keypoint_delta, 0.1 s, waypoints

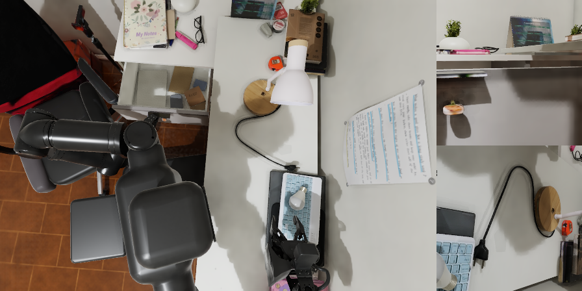R 215 768 -99, 0 58 82, 100 0 1, 60. L -283 957 305, 50 8 86, -4 100 -7, 23. Camera 916, 0 98 19, 100 0 0

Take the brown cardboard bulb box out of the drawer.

R500500500505500500496500500 L495499486499505499501496499
